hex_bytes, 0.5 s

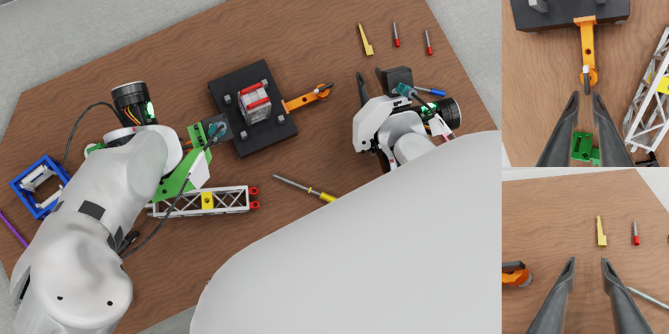R 160 765 257, -21 44 87, 97 -2 24, 23. L -85 741 155, 25 93 27, 32 19 -93, 13. Camera 817, 0 99 17, 100 0 0

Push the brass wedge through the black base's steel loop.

7D984285A7F07B77FF707800800800800800800B32
